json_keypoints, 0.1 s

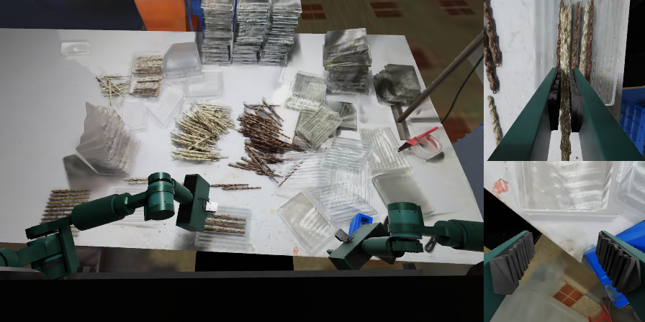R 150 -304 83, 12 9 -99, 60 -80 0, 60. L 260 113 94, -2 -28 -96, -100 8 0, 9. Base. Camera 59 1 874, 46 0 -89, -1 -100 -1
{"right": {"points": [135.5, -314.7, 201.6, 125.9, -272.1, 83.0, 173.5, -335.9, 82.9]}, "left": {"points": [261.8, 145.9, 209.7, 245.5, 114.0, 94.2, 274.1, 111.8, 94.4]}, "base": [0.0, 0.0, 0.000]}

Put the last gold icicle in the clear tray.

{"right": {"points": [135.2, -314.5, 201.6, 125.6, -271.9, 82.9, 173.5, -336.2, 83.0]}, "left": {"points": [225.3, 117.1, 209.3, 212.5, 85.7, 93.8, 232.4, 83.7, 93.9]}}
